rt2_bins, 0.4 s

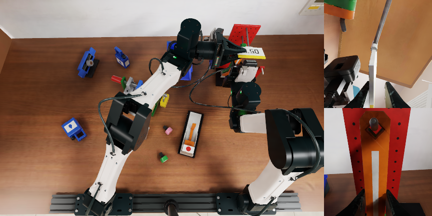R 491 -248 152, 100 -9 -5, -9 -100 -1, 22. L 448 -210 278, -9 -100 0, 29 -2 96, 16. Camera 56 36 790, 37 1 -93, -1 -100 -1

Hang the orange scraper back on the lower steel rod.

0 128 128 128 128 128 128 234 128 128 128 128 128 128 213
